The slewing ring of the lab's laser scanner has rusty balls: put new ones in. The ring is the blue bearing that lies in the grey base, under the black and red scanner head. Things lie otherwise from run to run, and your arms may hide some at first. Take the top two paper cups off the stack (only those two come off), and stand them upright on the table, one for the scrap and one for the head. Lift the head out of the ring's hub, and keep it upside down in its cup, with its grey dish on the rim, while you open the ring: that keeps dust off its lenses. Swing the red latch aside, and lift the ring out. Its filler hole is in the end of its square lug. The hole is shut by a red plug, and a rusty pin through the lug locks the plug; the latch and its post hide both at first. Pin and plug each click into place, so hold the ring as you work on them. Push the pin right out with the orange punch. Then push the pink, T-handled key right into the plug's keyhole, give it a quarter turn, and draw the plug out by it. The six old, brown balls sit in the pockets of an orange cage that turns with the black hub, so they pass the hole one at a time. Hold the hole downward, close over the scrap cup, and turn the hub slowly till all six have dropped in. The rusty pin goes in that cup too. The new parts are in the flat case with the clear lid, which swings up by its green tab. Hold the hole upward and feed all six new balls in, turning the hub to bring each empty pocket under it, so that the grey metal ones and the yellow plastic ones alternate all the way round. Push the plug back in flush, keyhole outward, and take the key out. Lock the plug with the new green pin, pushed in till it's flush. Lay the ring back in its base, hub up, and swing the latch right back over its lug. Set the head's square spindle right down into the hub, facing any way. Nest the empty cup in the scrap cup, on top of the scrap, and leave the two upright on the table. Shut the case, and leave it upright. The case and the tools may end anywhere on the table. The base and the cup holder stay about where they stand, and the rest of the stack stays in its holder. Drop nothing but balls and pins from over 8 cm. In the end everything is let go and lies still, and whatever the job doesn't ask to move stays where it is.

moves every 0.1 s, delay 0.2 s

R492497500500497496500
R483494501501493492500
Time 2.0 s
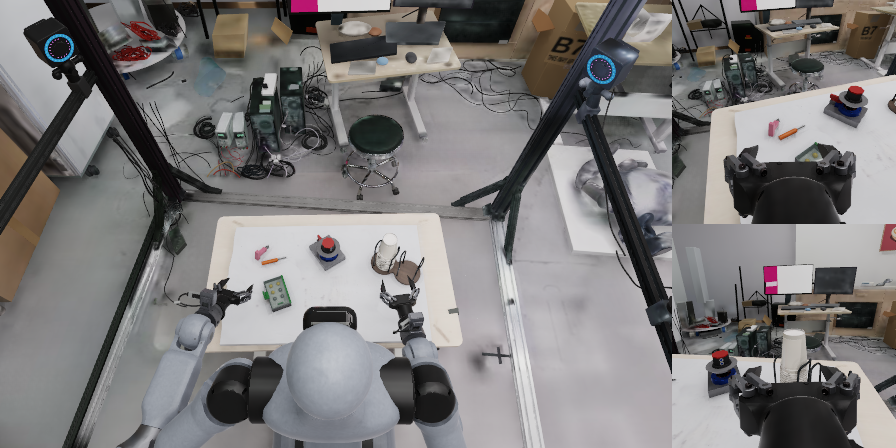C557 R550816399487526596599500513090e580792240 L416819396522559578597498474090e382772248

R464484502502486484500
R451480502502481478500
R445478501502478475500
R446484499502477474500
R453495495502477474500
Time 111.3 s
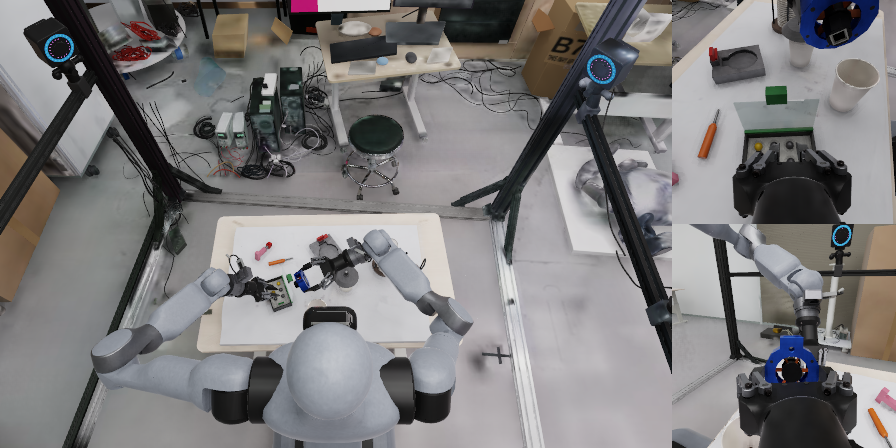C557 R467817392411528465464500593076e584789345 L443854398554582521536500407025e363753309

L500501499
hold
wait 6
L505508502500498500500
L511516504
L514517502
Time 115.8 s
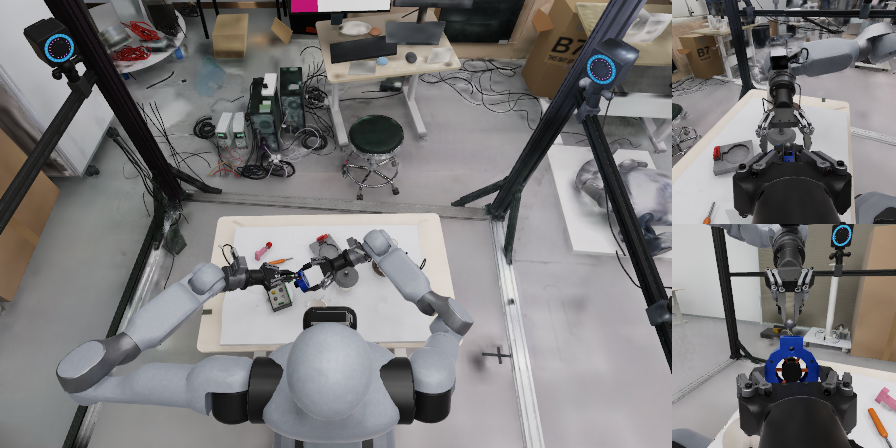C557 R467817392411528465464500593076e584789345 L467801392579553529535500406014e358736297

L499502501500500499513
L490502497500500500511
L481504493
L477502476495500498514
L480499459490500496513
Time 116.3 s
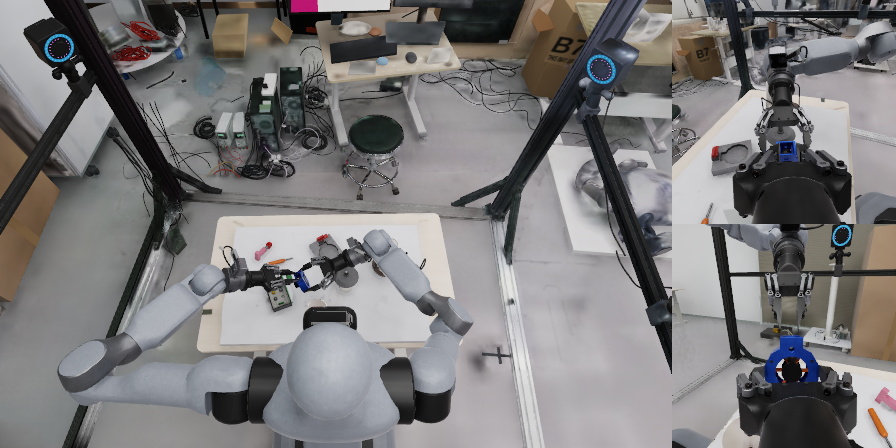C557 R467817392411528465464500593076e584789345 L465802391580553529534500406025e358735296

L489507462482503493509
L497516471476506489500
L500525505477506489500
L500529530480506491500
L505527546487504493500
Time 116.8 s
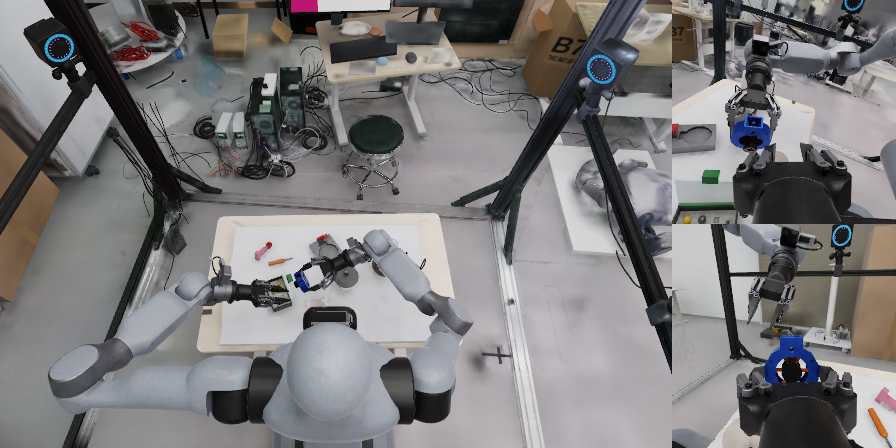C557 R467817392411528465464500593076e584789345 L461808376589546506524465409038e359736297

L505526550491502496500e526557544
L510518531495500498500e519537527
L514510516
R497496495 L509504506501499500463
R495494493 L506500505501500499463
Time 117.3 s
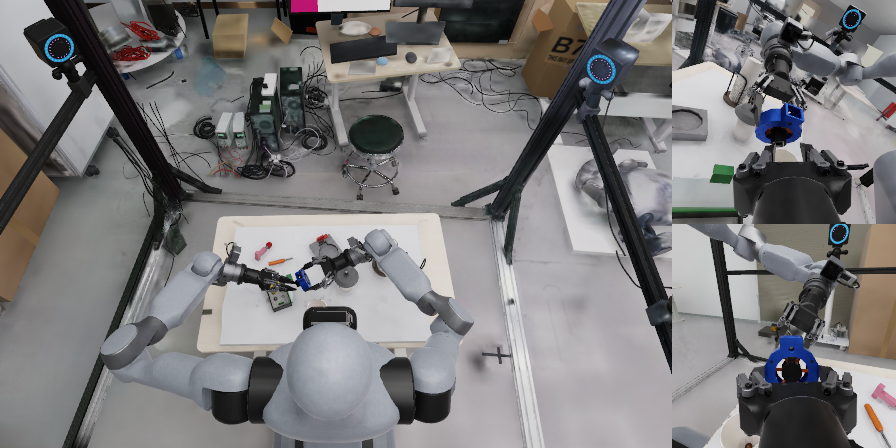C557 R468818394410530467465500594076e584789345 L465818390592539495516450415038e366758313

R496496494 L502498503504499500475
R497497495 L502498504508497502494
R497497495 L502497503516495505494
R497497495 L502497503522494506494
R497497493 L502496502525493507494
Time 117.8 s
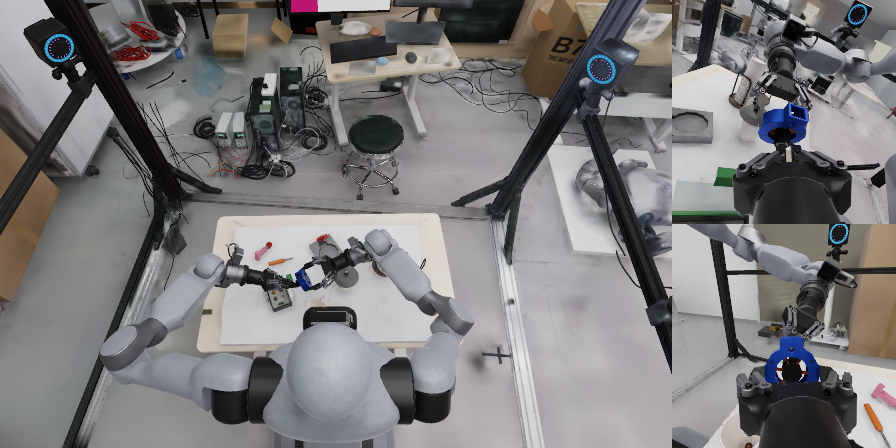C557 R468818394410529467465500594076e584789345 L466820391590543503521461411008e365756310

R497497493 L501496502526492508494
R497497492 L501495502526492508494
R497498492 L501495502525493508494
R497499492 L501495501524493507494
R498499492 L501495501524493507494
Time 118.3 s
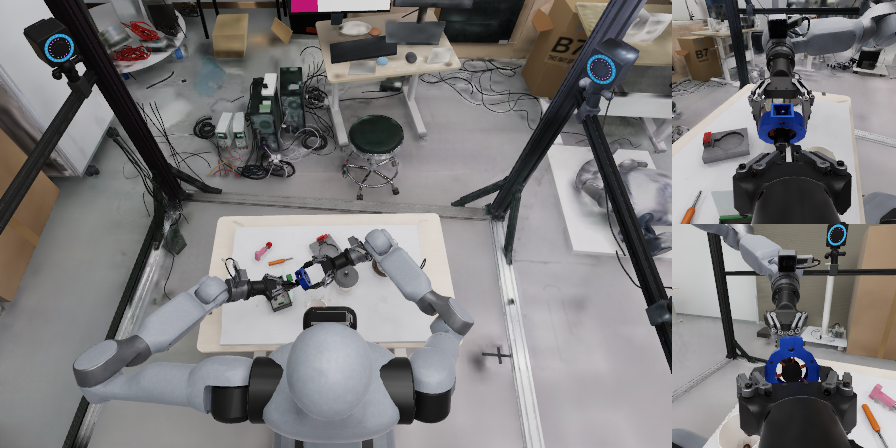C557 R467817394410529467466499594076e584789345 L466820392580549535536507407008e360744299

R498500491 L501495501522493506494
R499501491 L501495501521494506494
R499502492 L502496501515496504494
R499502492 L502496501509497502494
R499503493 L502496502505498500494
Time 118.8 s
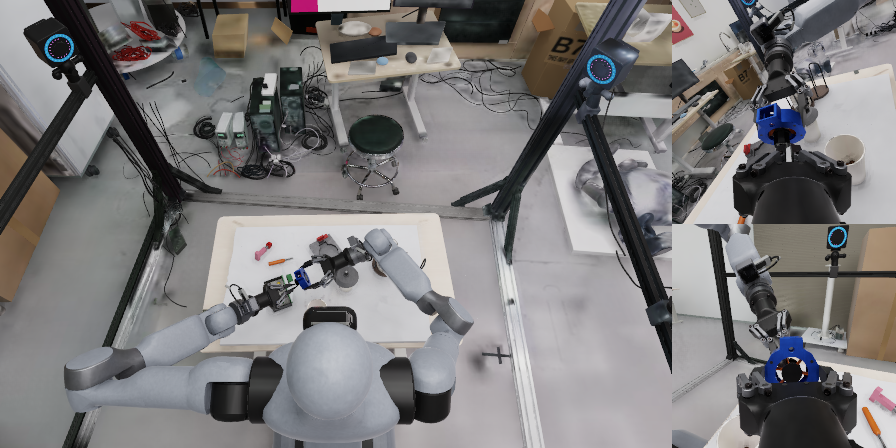C557 R467816394410528467465499594076e584789345 L465820393568541560542545421007e359739294

R499503493 L502496502
R499502494 L502495502501500499532
R499502494 L501495502501500499532
R499502494 L502495503501500499527
R499502493 L502494504501500499509
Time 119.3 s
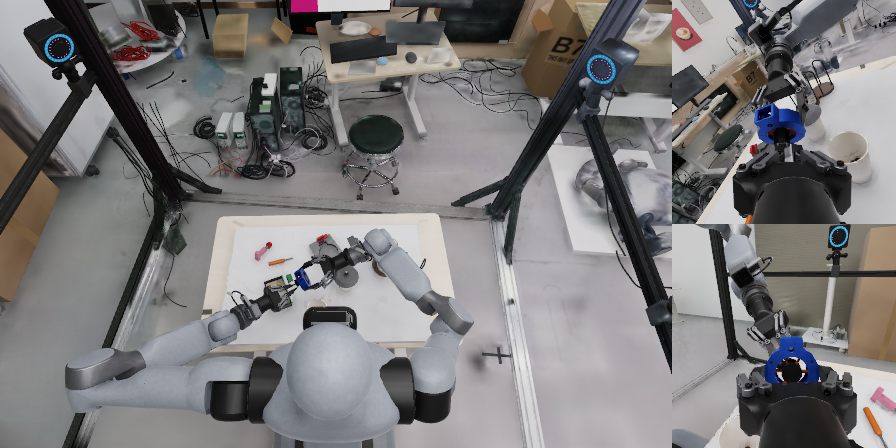C557 R467816394410528467465499594076e584789345 L465820392567540562543547423020e359740294

R499502493 L500493506
R499502492 L500493506
R499502492 L500493506
R499502492 L500493506
R499502492 L500493506
R499502492 L500493506
R499502492 L500493506
R499502492 L500493506
R499502492 L500493506
R499502492 L500493506
R499502492 L500493506
R499502492 L501493505
R499502492 L501494504
R499502492 L503496501
R499502492 L505498498
R499502493 L502500494
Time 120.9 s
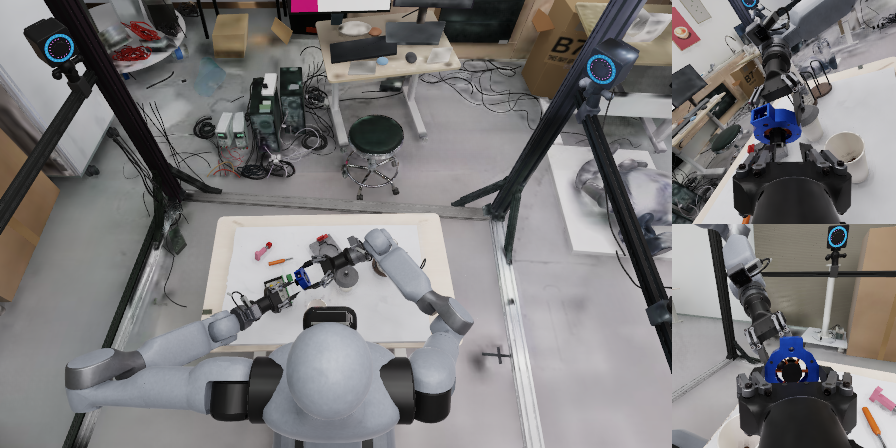C557 R467816394410528467465499594076e584789345 L466820391567540562543547423037e359739294

R499501495 L499500493
R499500497 L492499492
L486500492
L487502495
L490503497
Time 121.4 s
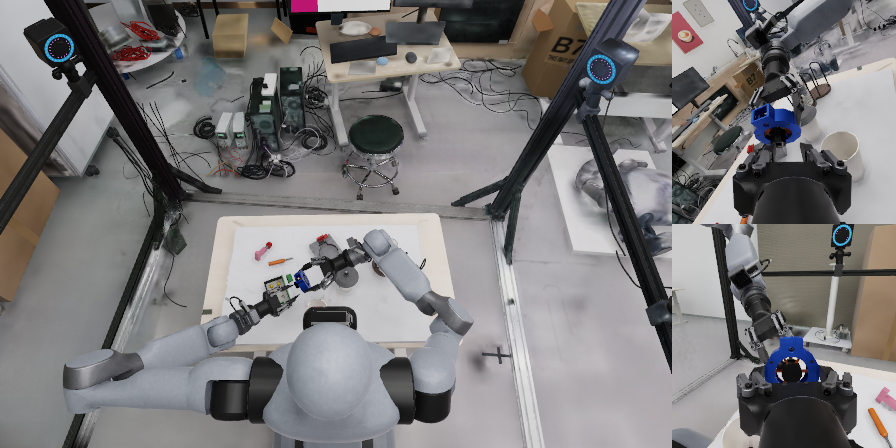C557 R467817392411528465463500593076e584789345 L463820388568539563543548424038e358737293

L495501499
L497501500
hold
hold
hold
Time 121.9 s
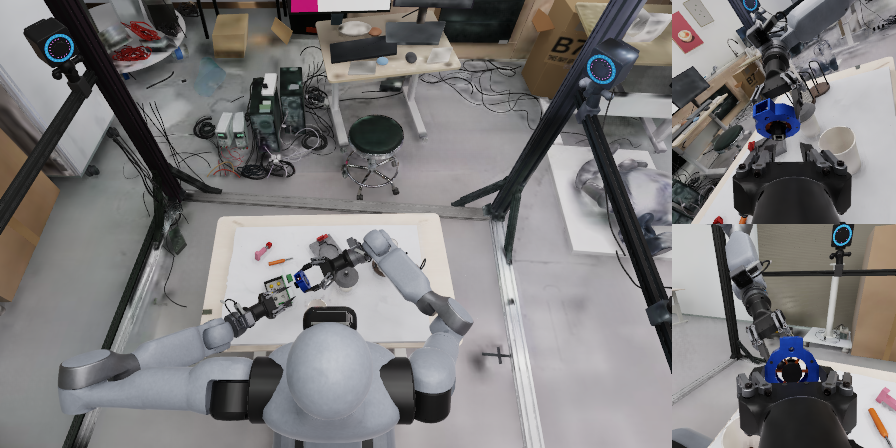C557 R467817392411528465463500593076e584789345 L461821387567539563543548423038e358735292

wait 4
L497505503498500501488
L494510507495500502488
L486520517489500505491
L481527525484500507500
L476530533483499508500
L475532534482499508500
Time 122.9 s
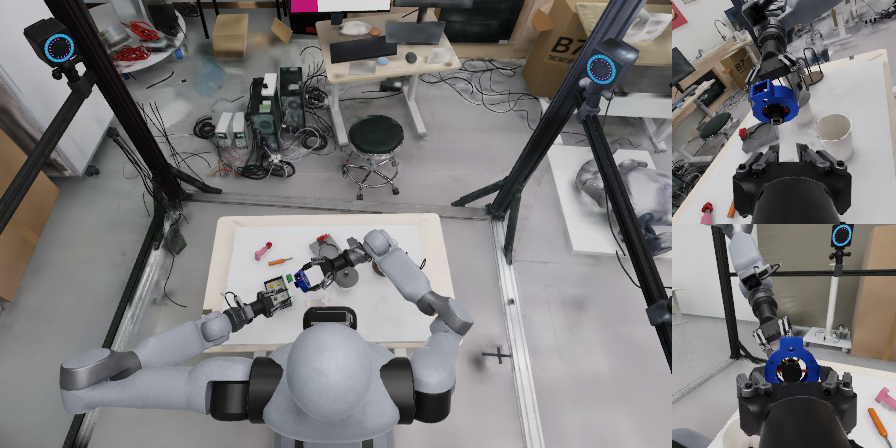C557 R467817392411528465463500593076e584789345 L456830390565554554540536416026e359739295

L473534535480499508500
L472534537480498508500
L475530536483498507500
L478527532485498506500
L484520522489499505500
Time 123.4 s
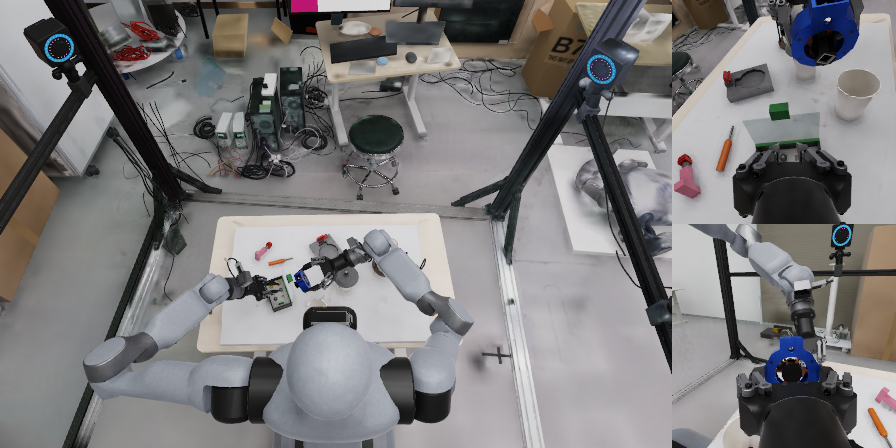C557 R467817392411528465464500593076e584789345 L443849404556577530537509407026e363753305

L490512516493499503500e512516517
L496505507497499501500e506510507
L500500504
hold
hold
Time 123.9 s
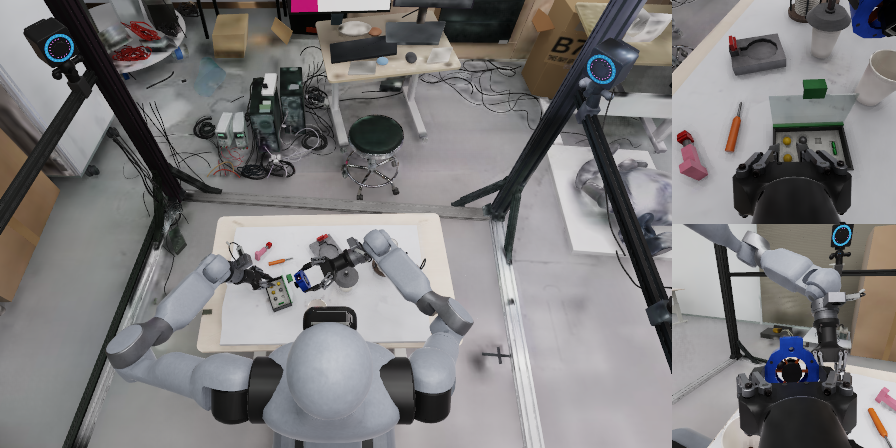C557 R467817392411528465464500593076e584789345 L438855410552583521538500407026e368762315

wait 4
L506509502
L511518504
L511520502
L507515501
L503509502
L503506501
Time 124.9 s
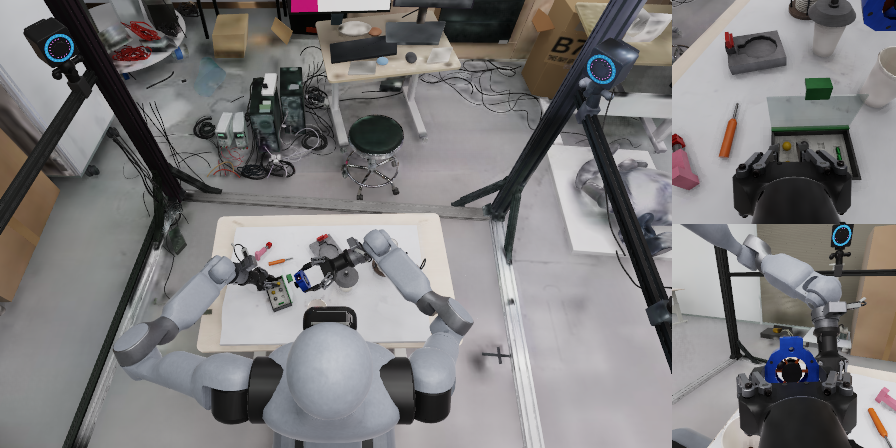C557 R467817392411528465464500593076e584789345 L442860411552583521538500408026e370765317

L501504501500501500475
L500503500500501500475
L499502500500500500485
L500501500500500500488
L500501500500500501488
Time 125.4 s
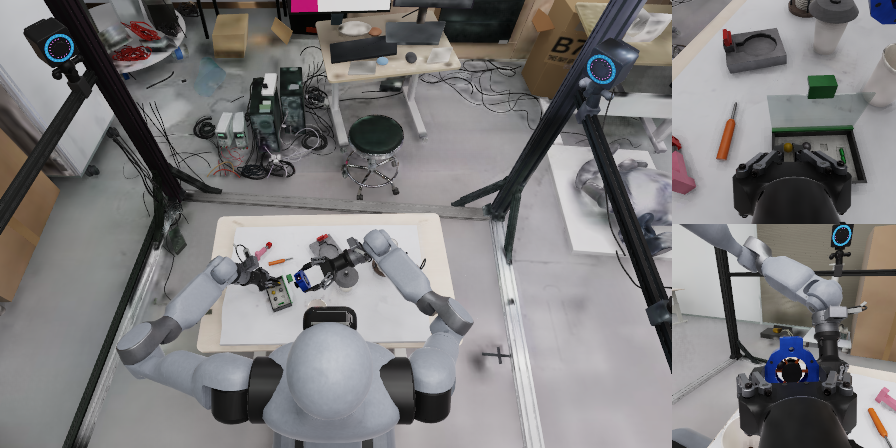C557 R467817392411528465464500593076e584789345 L443862412553583521537500407013e371766317

L499501500500500501488
hold
hold
hold
L498493499
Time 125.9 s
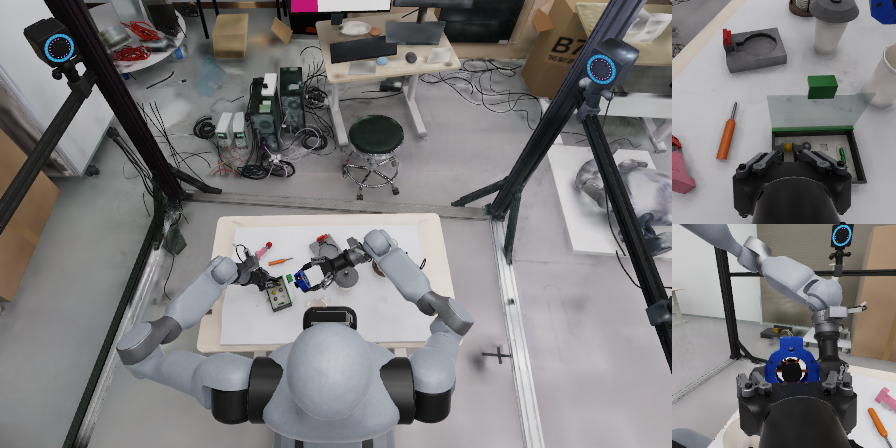C557 R467817392411528465464500593076e584789345 L443862412552583521538500407013e371765317

L497484499
L500466497500500498490
L505453495501500496490
L510443493503501494490
L515438489504501493490
L517436488504501493490
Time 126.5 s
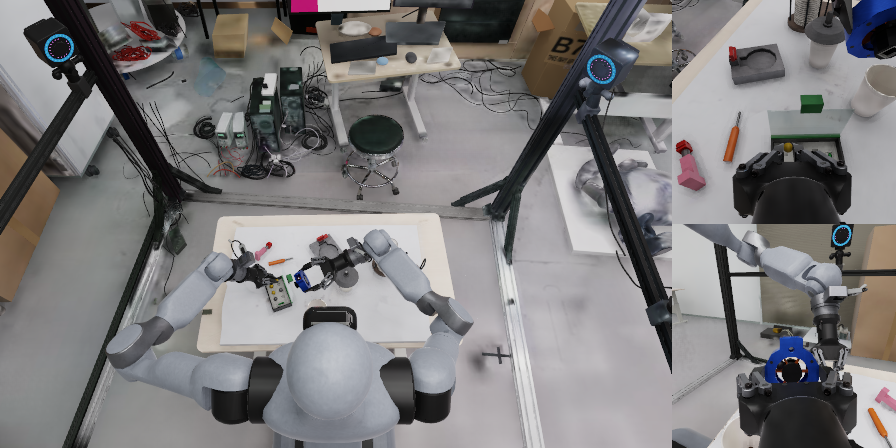C557 R467817392411528465464500593076e584789345 L443845409555580522538499407013e367759313

L517437487504501493490
L517438487504501492490
L516438487503501493490
L522446482505501490490
L529451477507501486490
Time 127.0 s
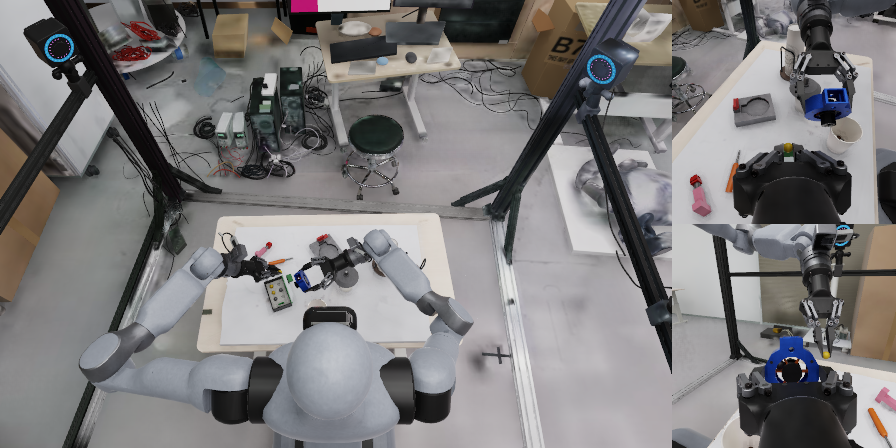C557 R467817392411528465464500593076e584789345 L451814403565571526538499407013e361746304

L533473470506502485490
L536485469506502484490
L526503478502501490490
L514514490
L507509499
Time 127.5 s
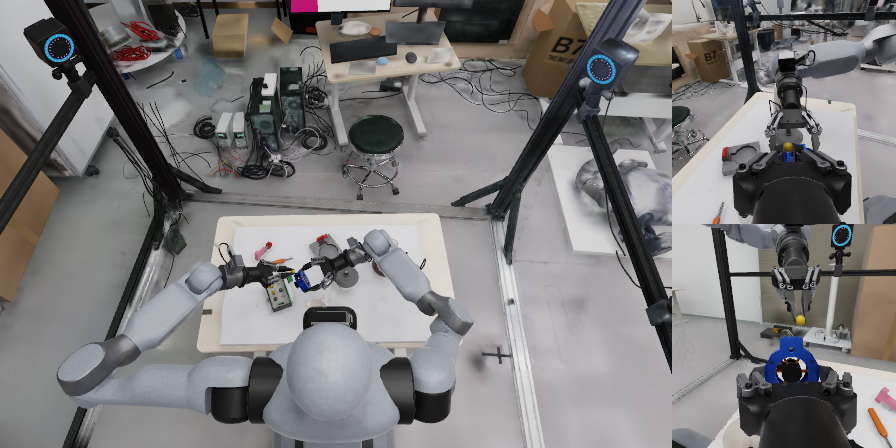C557 R467817392411528465464500593076e584789345 L466801393580550532537501407013e358737296

L503503500
hold
hold
L500500501501500500514
L500500501501500500513
L492502497500500500511
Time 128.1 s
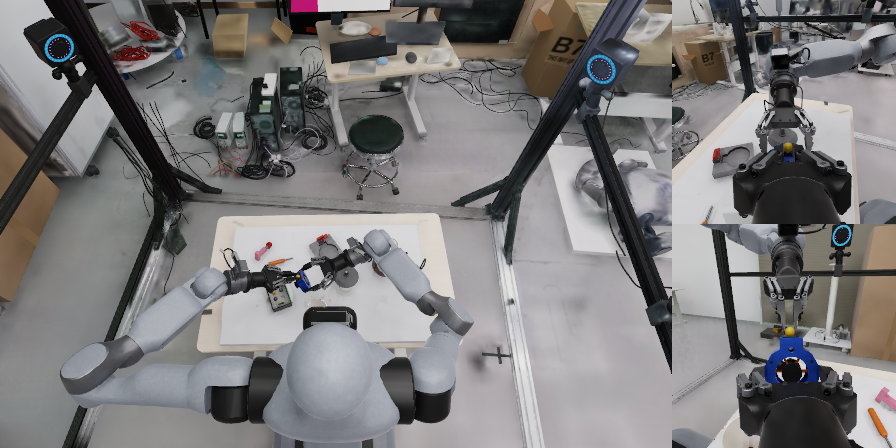C557 R467817392411528465464500593076e584789345 L468803393580550532536501407014e359738296

L485504494
L481512494496501499522
L482517495494502497521
L488525500490502494515
L494530502487503493500
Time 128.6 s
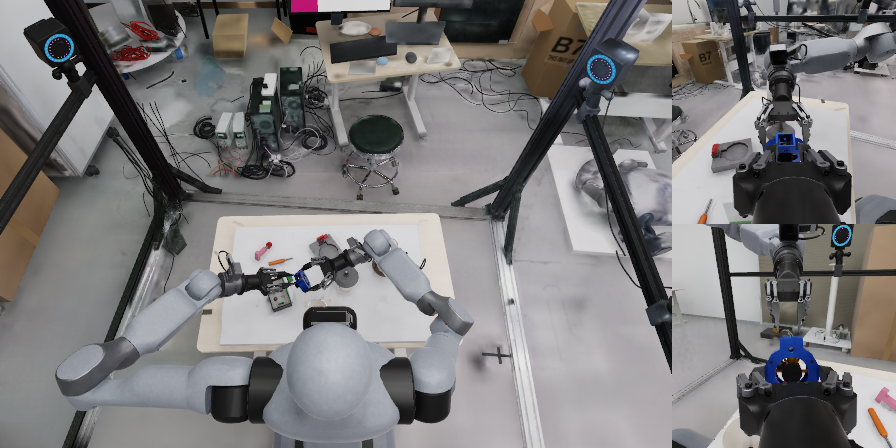C557 R467817392411528465464500593076e584789345 L462806390582549528534497406043e359739296

L499529504488503493500
L499524506490502494500
L504516506493501496500
L508510506496501498500
L511503505
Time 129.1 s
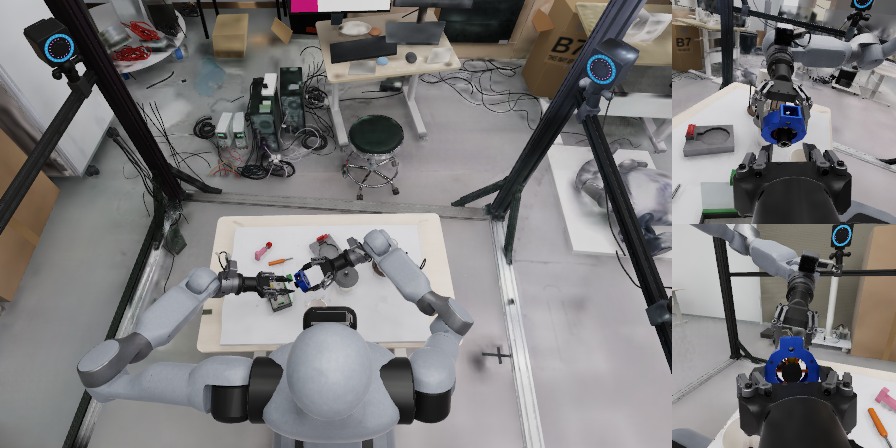C557 R467817392411528465464500593076e584789345 L462819391589544515528476407046e361750301

L511501504
L508500503
L506499501
L504499500500500500460
L502499500500500500460
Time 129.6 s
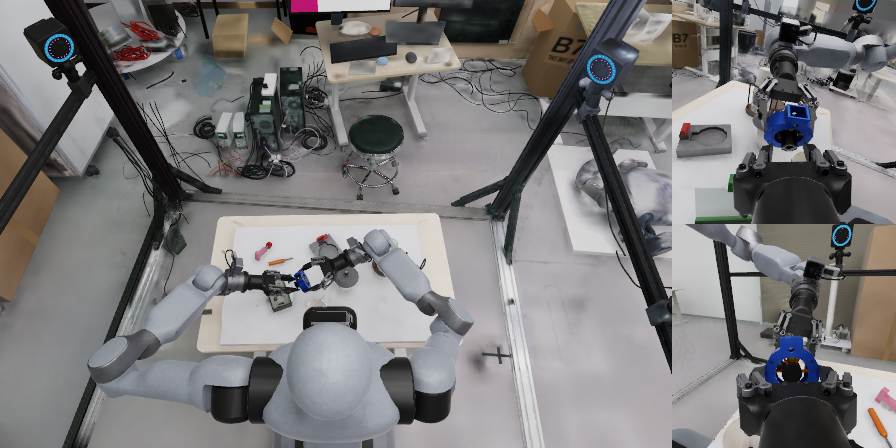C557 R467817392411528465464500593076e584789345 L466820393589543514527475407046e363755304

L502499499500500499466
L501499500500500499477
L501499500503499501477
L500499501506498502477
L500499500512496504490
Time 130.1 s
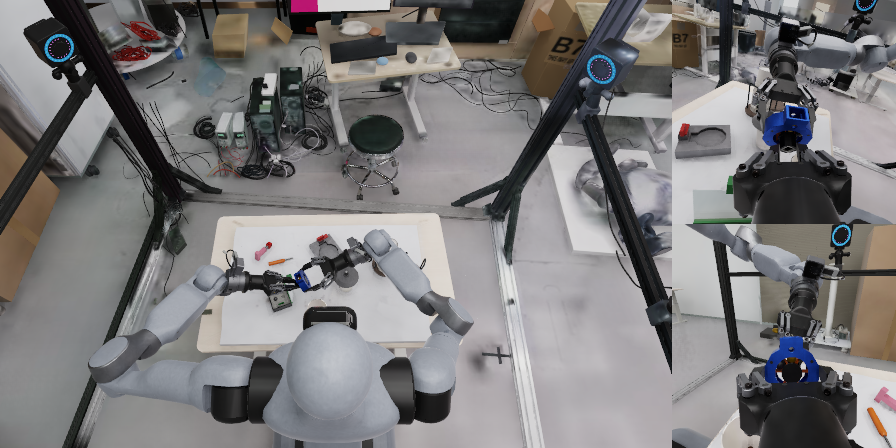C557 R467817392411528465464500593076e584789345 L467820392589543515528476407024e363754303

L500499500517494506490
R499499498 L500499500520493507490e492482480
R499499498 L500498500521493507490e494483482
R499499498 L500498499521493507490
R499499498 L500498499520493507490
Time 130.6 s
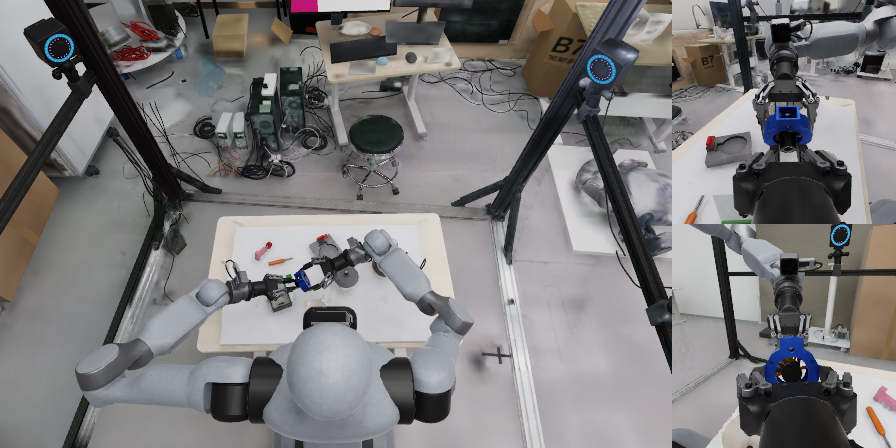C557 R467817393410529466464500593076e584789345 L467820394581545538538508408024e360747297

R499500497 L500499498519494507490
R499500497 L500499498519494506490
R499500498 L500499498520493506490
R500500498 L500500498520493507490
R500501498 L501500499518494506490
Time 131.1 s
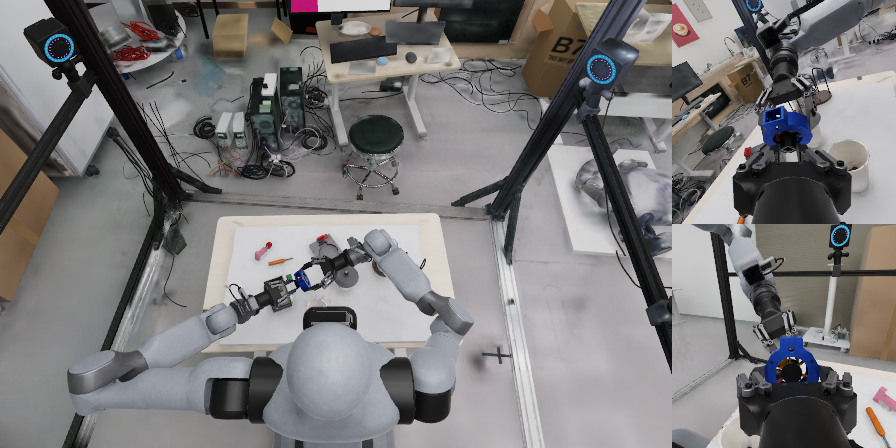C557 R467817393410528466464499593076e584789345 L466819394569537563545546424024e359744293

R501501498 L501501499516494505490
R501501498 L501501499511496503490
L501501499506497502490
L500501500503499501490
hold
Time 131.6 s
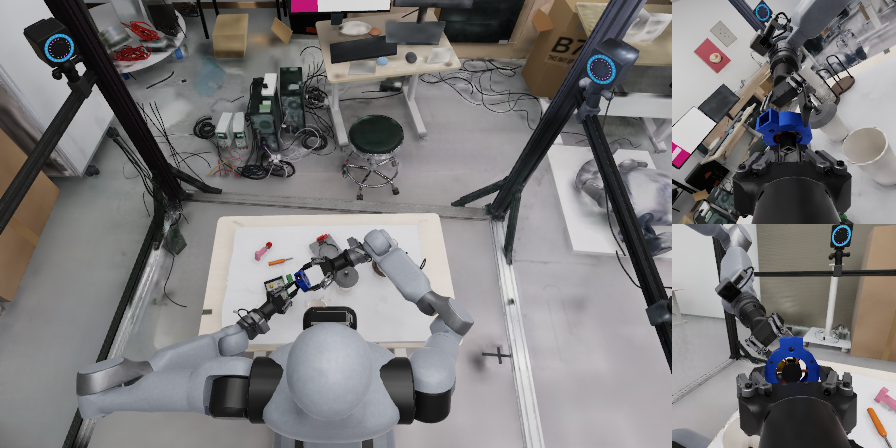C557 R467817392411528465464500593076e584789345 L466819394559525576546568442024e360749292

L500501500500500500515
L500500500500500500515
L500500500500500500514
R500501503
R501501503
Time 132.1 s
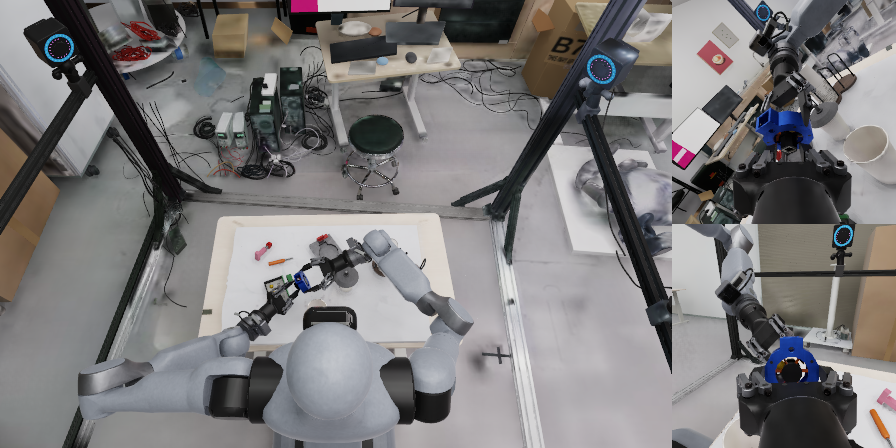C557 R467817391411528465463500593076e584789345 L466819394559525577546568443037e361750291

R501501503
R501501503
R501501503
R501500502
R500500502
R500500502
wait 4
L494501496
L487503493
L479511494495500501500
L475518497490499502500
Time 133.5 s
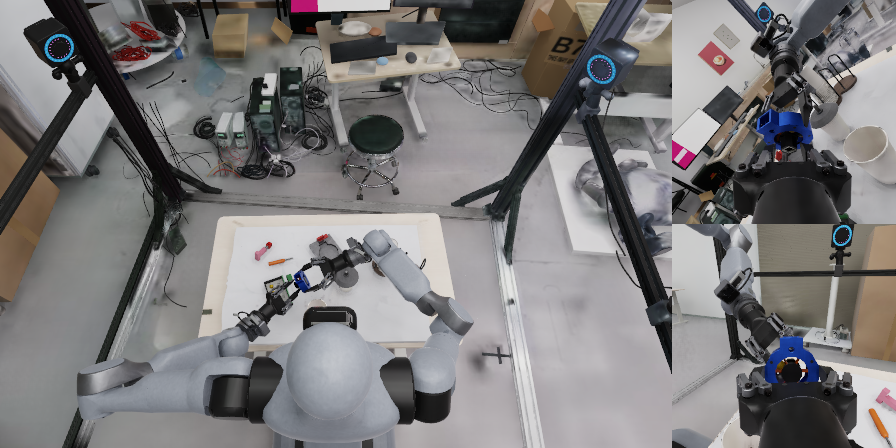C557 R467817392411528465463500593076e584789345 L464818393559524577546568443038e360748291

L475524507483499503500
L478528515478499503500
L478526522477498504487
L479527522477498504487
L481525524477498503491
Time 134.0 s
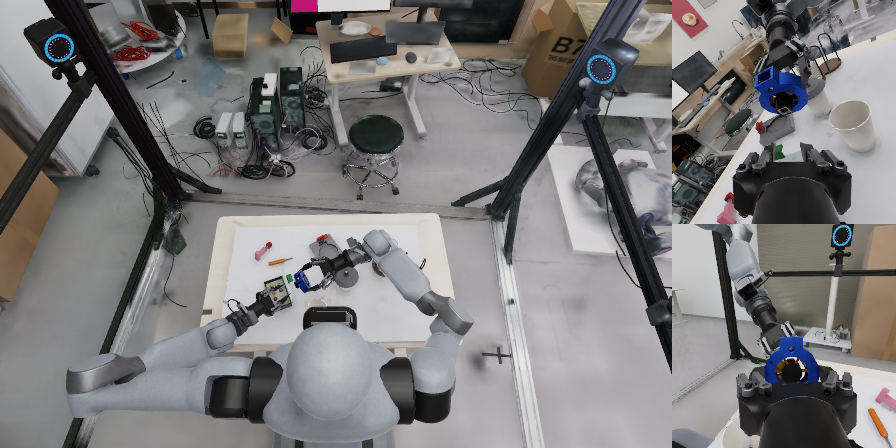C557 R467817392411528465463500593076e584789345 L453833394557551564545546423035e359744293

L480526524477498503500
L480526525478499503500
L480527524477499504500
L484526516481503505500
L489525507485508505500e517528530
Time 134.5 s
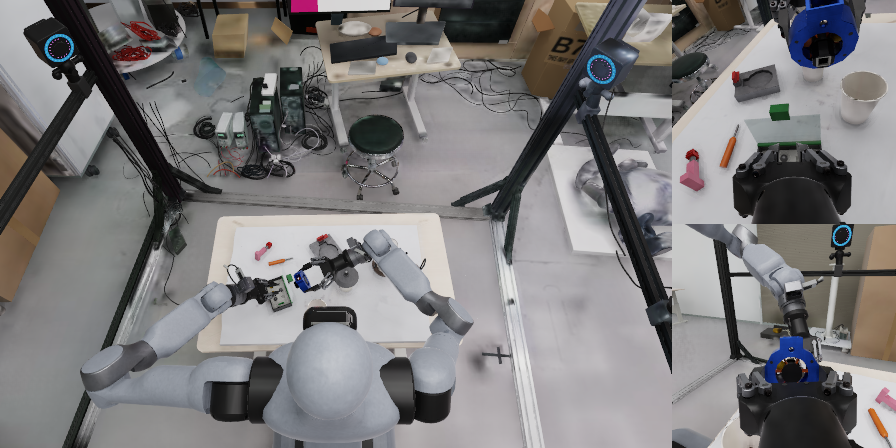C557 R467817392411528465463500593076e584789345 L444848402554577535544510411027e363754300

L493517502491505503500e511517517
L497505505
L498499502
hold
hold
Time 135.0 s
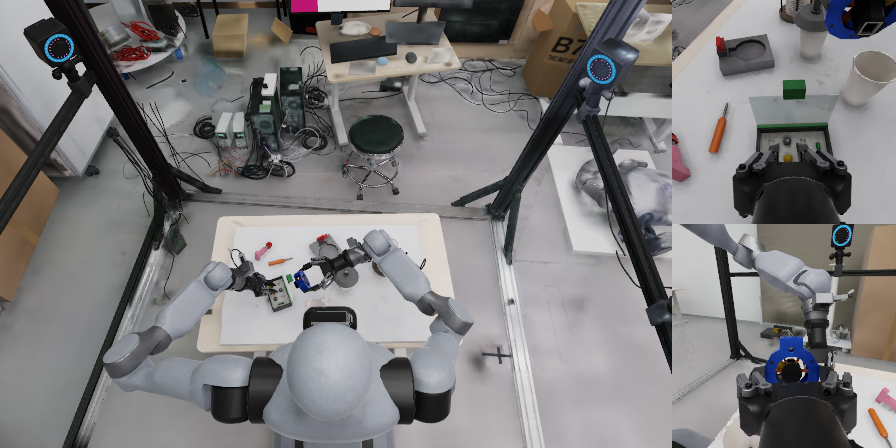C557 R467817392411528465463500593076e584789345 L441855403552583521537500407027e368764309

L505508502
L510517503
L511519502
L508514502
L504509502
L503506501
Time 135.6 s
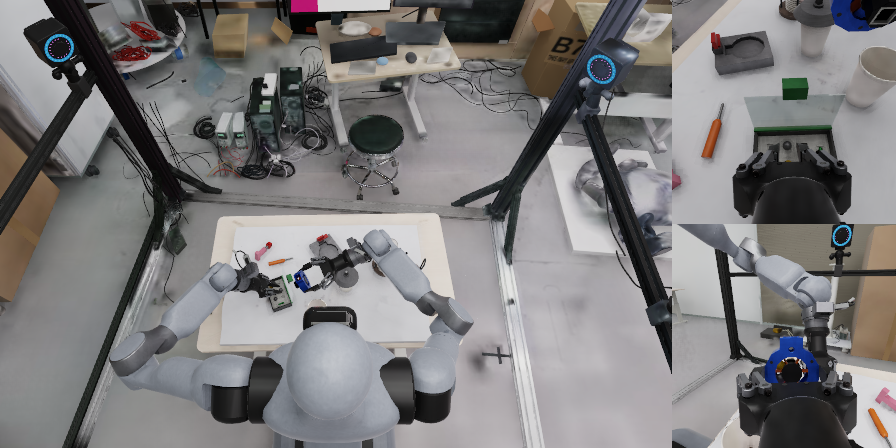C557 R467817392411528465463500593076e584789345 L445860405552583521538500407027e369767311

L501503501500500501474
L501502500500500501474
L501500500500500500484
L501500500500500500488
L501500500500500500488
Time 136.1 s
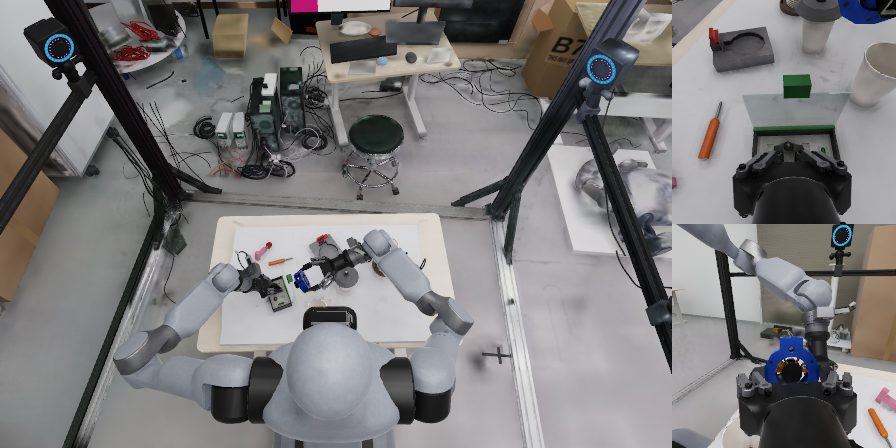C557 R467817392411528465463500593076e584789345 L445862405552583521538500407014e370767311

L501500500500500500488
L500493499
L498485499
L500468498501501498490
L502456497502501497490
L507446495503501495490
L512441493503501493490
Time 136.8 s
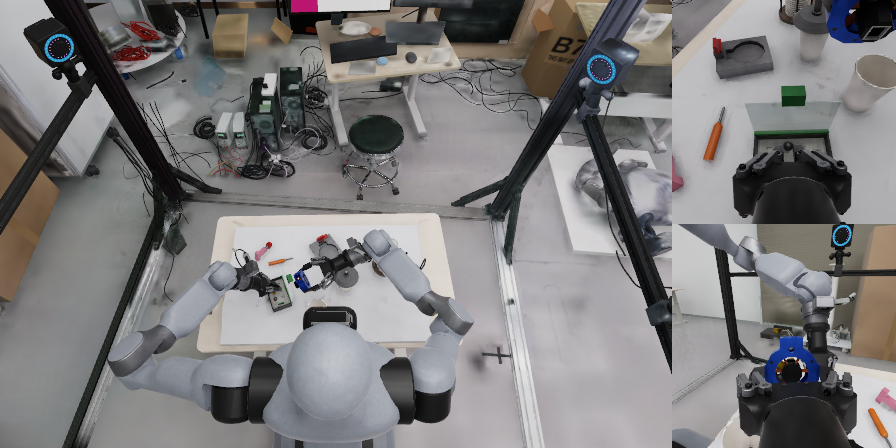C557 R467817392411528465463500593076e584789345 L445851404554582521538499407014e367763309

L514439492503501493490
L514439491503501494490
L514439491503501493490
L513439492504501493490
L517445489505501490490
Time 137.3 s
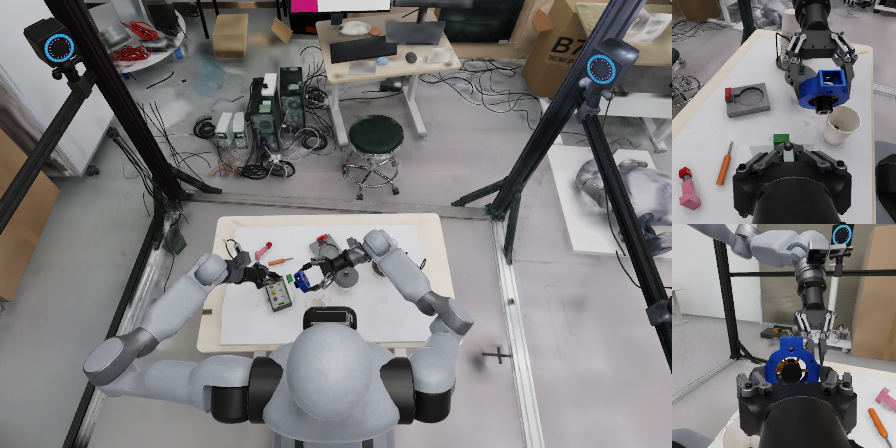C557 R467817392411528465463500593076e584789345 L451821400564573525537499407014e362750302

L524450485506501487490
L530470480506501485490
L534484478507501483490
L524504483503501490490
L512515491
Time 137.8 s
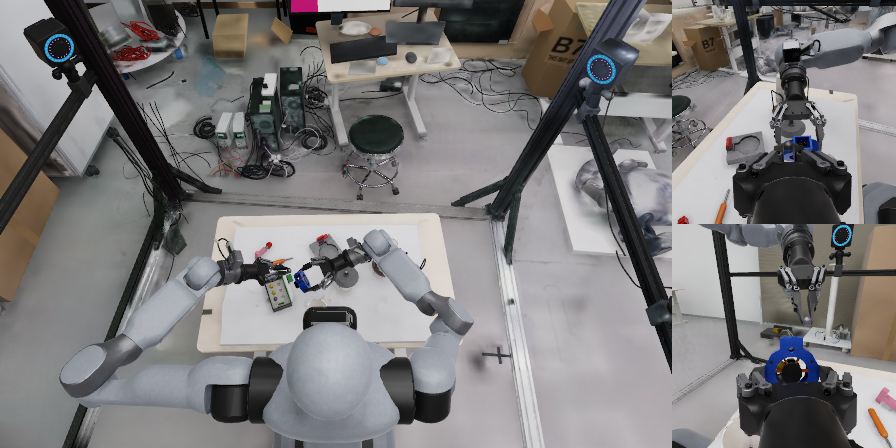C557 R467817392411528465464500593076e584789345 L464799395579552533537502407014e359740296

L506509499
L502504500
L499502501
hold
hold
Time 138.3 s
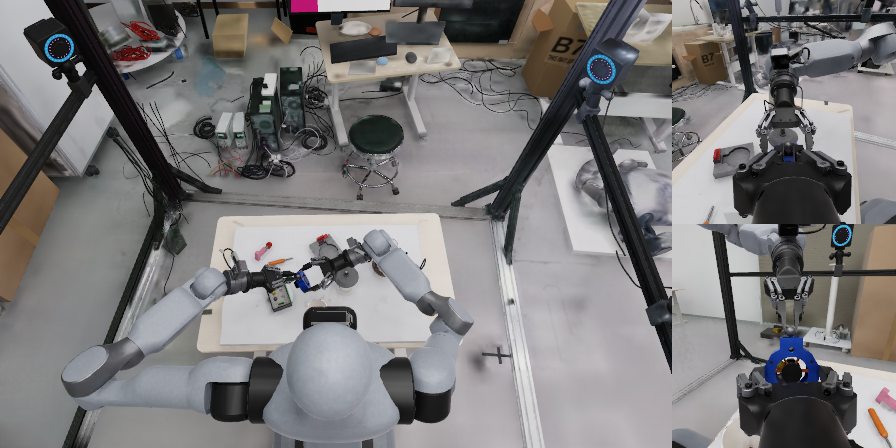C557 R467817392411528465464500593076e584789345 L468803393580550532536501407014e359740295

hold
L500501500500500500514
L500500500500500500513
L491502497500500500511
L483504494
L480511494494501498521
L484514495489503496521
L490515501484504494515
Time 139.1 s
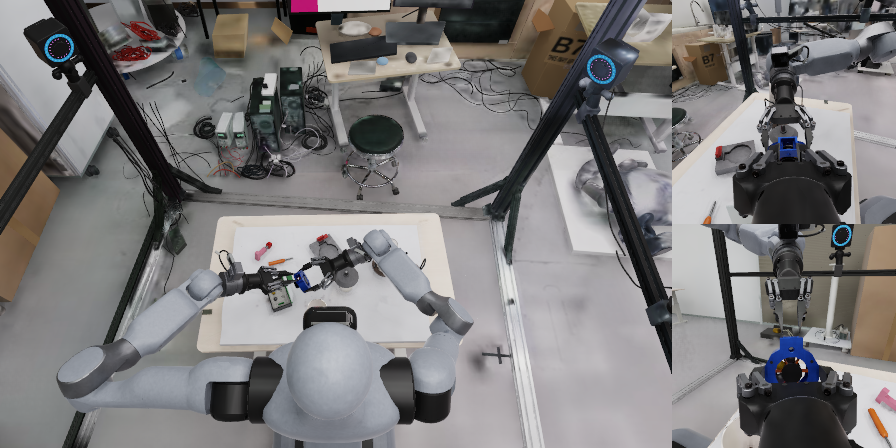C557 R467817392411528465464500593076e584789345 L463804390582550529535498406031e359741295

L495514504481505492500
L498514507481505491500
L497515508481505492500
L497515507481505492500
L497515507480505492500
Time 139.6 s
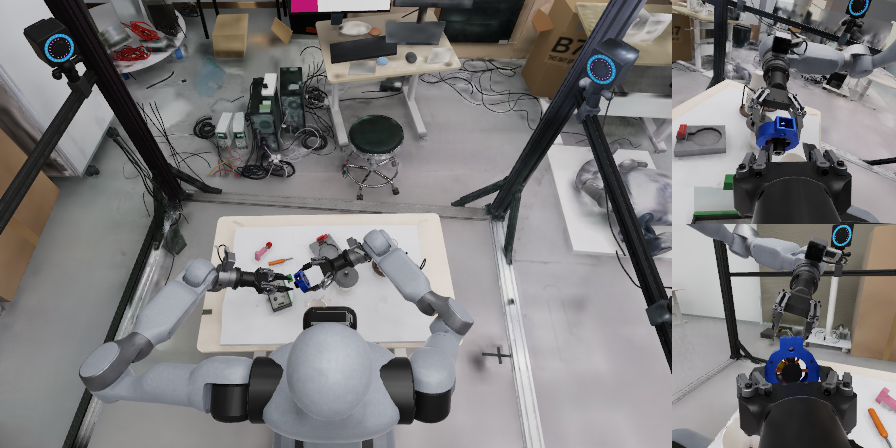C557 R467817392411528465464500593076e584789345 L462812389590543504521464409046e364755303

L497516507481504493500
L499515507482504493500
L503510506488503495500
L508507506492501497500
L510501504497500499500e503497512
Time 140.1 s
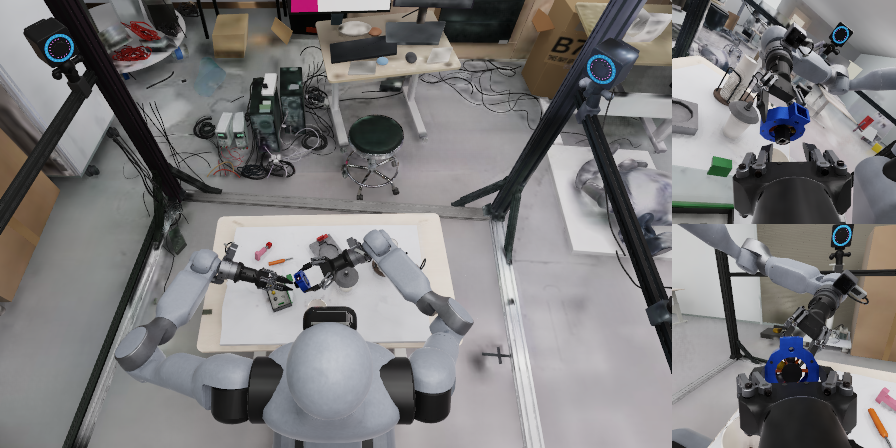C557 R467817392411528465464500593076e584789345 L462819390595528485507436424046e372768316

L512500502e500492510
L508499500
L506499499
L503498500500501499460
L503498500500501499460e498492506
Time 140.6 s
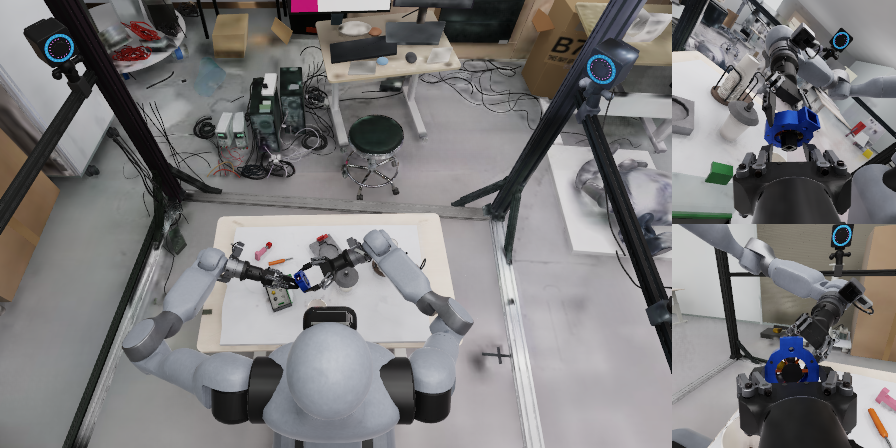C557 R467817392411528465464500593076e584789345 L466820392595527484507434425046e374768321

L501499501500500500466e498491505
L499500500500500501477
L499500500503499501477
L499500500506498502477
L499500501514495505490
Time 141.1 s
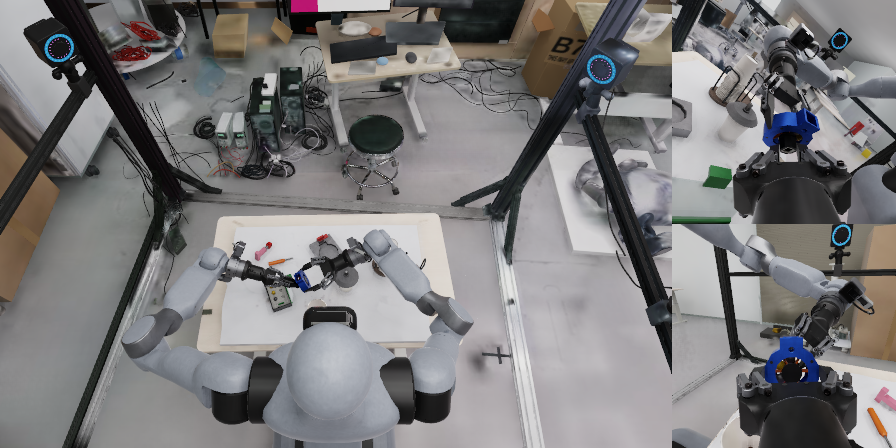C557 R467817392411528465464500593076e584789345 L467819392595527484506435424024e372765320

L499500501520493507490
R500499498 L499499500523492508490
R500499498 L499499500524492509490
R500499498 L499499499524492509490
R500499498 L499499499524492509490
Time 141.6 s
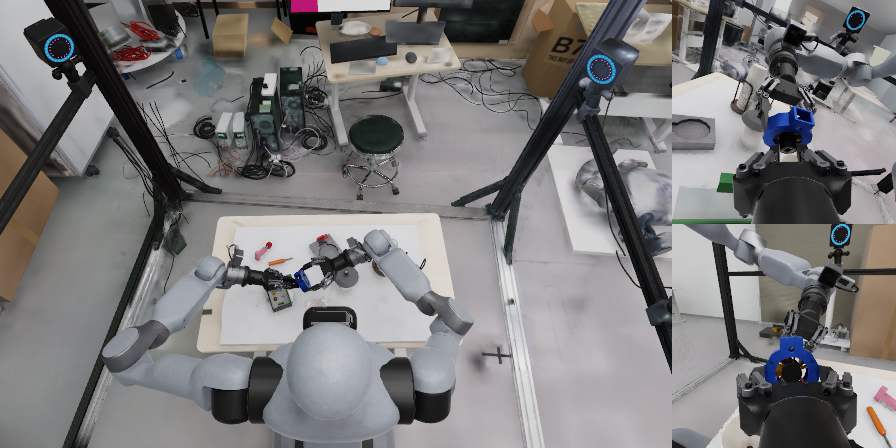C557 R467817392410529466464500593076e584789345 L467820393591540507523465409024e365757309

R500499498 L499499499524492509490
R500499498 L499499499524492509490
R500499498 L499499498522492508490
R500500497 L499500498520493507490
R500500498 L499500498513495505490
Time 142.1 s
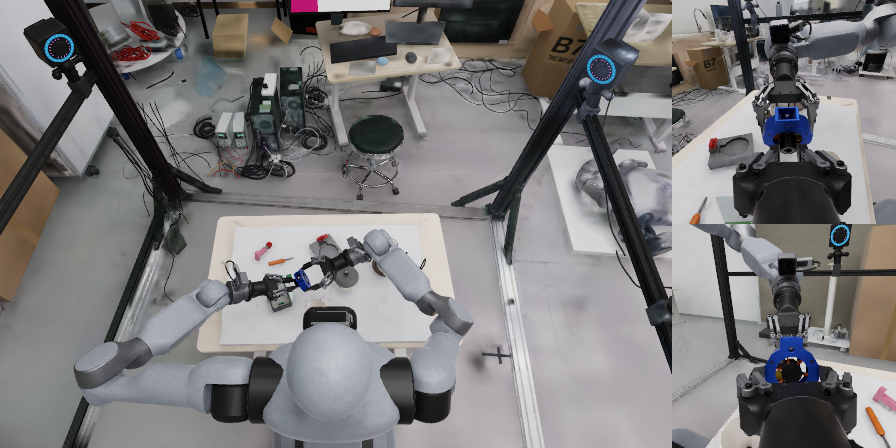C557 R467817393410528466464500593076e584789345 L467819394580545539539511408024e360746298

L499501498508497503490
L498501499504499502490
L498501499
L498501500500500501515
L498501500500500501515
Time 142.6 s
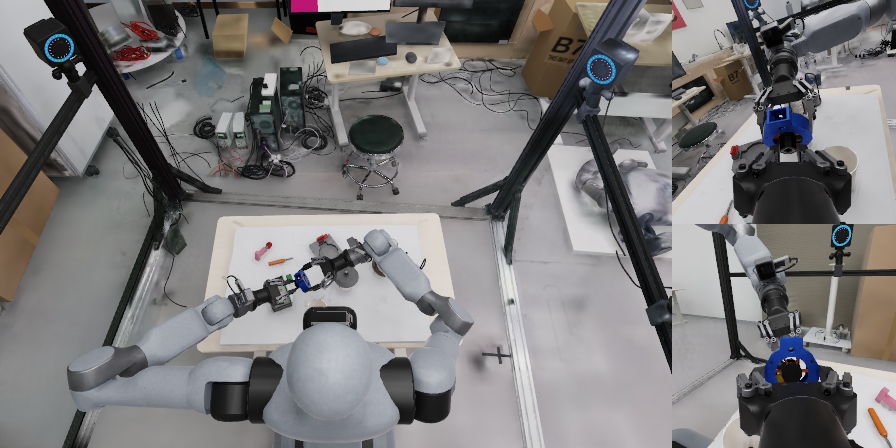C557 R467817392411528465463500593076e584789345 L467819393576542549542526413024e359742295

L498501500500500501514
R501503504
R501503504
R501502503
R500502502
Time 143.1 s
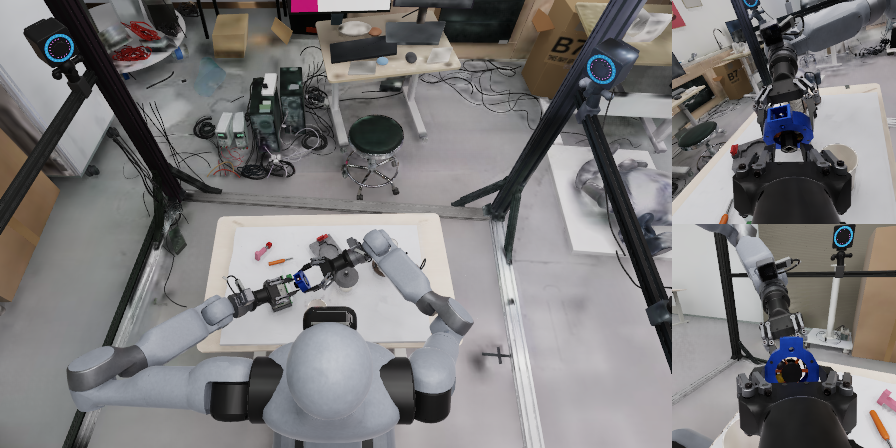C557 R467816391411528464463500593076e584789345 L467819393576543549542526413039e359741295

R500502502
R500501502
R501501502
R501501502
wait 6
L493501497
L485502494
L473514495496499503500
L466525498492499506500
L463537508488499511500
